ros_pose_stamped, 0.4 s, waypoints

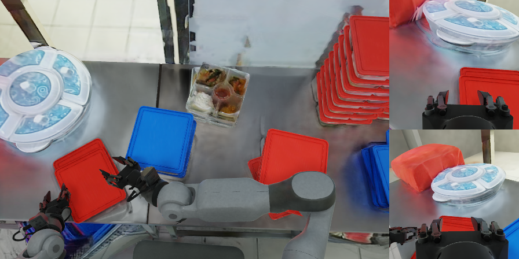R 437 269 216, 42 79 -45, 82 -54 -19, 58. L 380 482 61, 73 33 -60, 52 -84 17, 59. Camera 117 -35 1261, 41 3 -91, 7 -100 0
right_pose: {position: {x: 0.4366, y: 0.2686, z: 0.2165}, orientation: {x: -0.771, y: -0.360, z: -0.419, w: 0.318}}
right_gripper: {position: 0.0583}
left_pose: {position: {x: 0.3796, y: 0.4820, z: 0.0608}, orientation: {x: -0.848, y: -0.281, z: -0.446, w: 0.048}}
left_gripper: {position: 0.0586}

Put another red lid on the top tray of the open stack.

right_pose: {position: {x: 0.4361, y: 0.2679, z: 0.1891}, orientation: {x: -0.772, y: -0.359, z: -0.418, w: 0.319}}
right_gripper: {position: 0.0301}
left_pose: {position: {x: 0.3796, y: 0.4837, z: 0.0559}, orientation: {x: -0.848, y: -0.281, z: -0.446, w: 0.048}}
left_gripper: {position: 0.0344}
